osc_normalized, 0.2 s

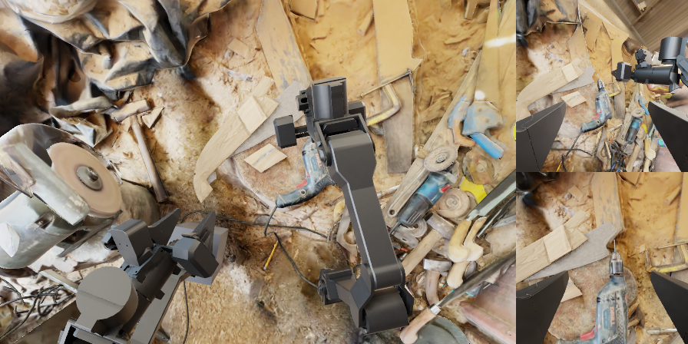R 387 -49 221, 48 14 -87, 38 -92 6, 86. L 127 144 373, 81 -30 -51, 10 -78 62, 86. Camera 161 37 903, 12 2 -99, 18 -98 0

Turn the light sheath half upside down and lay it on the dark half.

[0.048, 0.200, -0.166, -0.047, 0.106, 0.120, -1.00, -0.297, 0.000, 0.081, -0.355, 0.000, 0.028, -1.00]
